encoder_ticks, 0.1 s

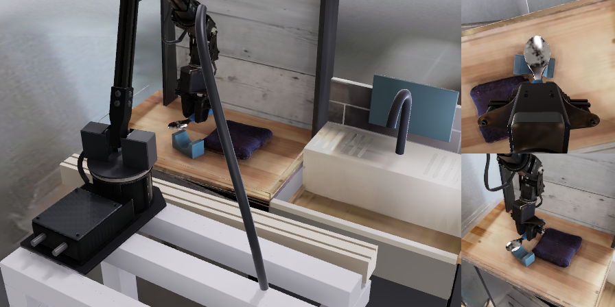R joints 12 21 21 7 60 -164, 288 66 67, -19 2 -98, 17 99 -1, 19. Camera -679 -615 708, 72 45 -53, 53 -85 0
2185,2290,2290,2129,2734,177,19

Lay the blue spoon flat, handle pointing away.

2251,2317,2261,2138,2738,184,0
